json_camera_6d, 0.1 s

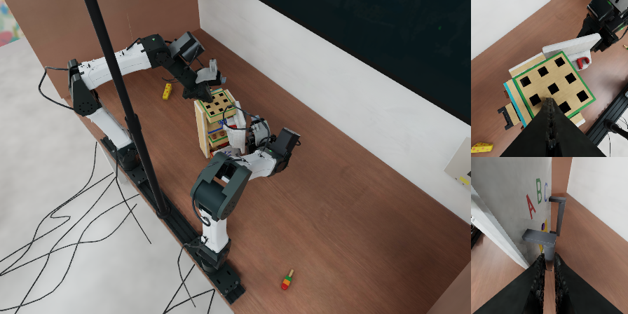R 53 -65 1147, -42 -43 80, 89 -37 27, 11. L -86 -193 1107, 57 51 65, -6 81 -58, 0. Camera 1070, 0 -59 -81
{"right": {"position": [0.053, -0.065, 1.147], "rotation": [-0.178, -0.822, -0.541, 0.889, -0.370, 0.269], "gripper": 0.011}, "left": {"position": [-0.086, -0.193, 1.107], "rotation": [0.820, -0.290, -0.493, -0.062, 0.812, -0.580], "gripper": 0.000}}

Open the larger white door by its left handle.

{"right": {"position": [0.053, -0.067, 1.144], "rotation": [-0.176, -0.820, -0.545, 0.885, -0.374, 0.276], "gripper": 0.022}, "left": {"position": [-0.095, -0.178, 1.131], "rotation": [0.876, -0.258, -0.408, -0.044, 0.799, -0.600], "gripper": 0.000}}
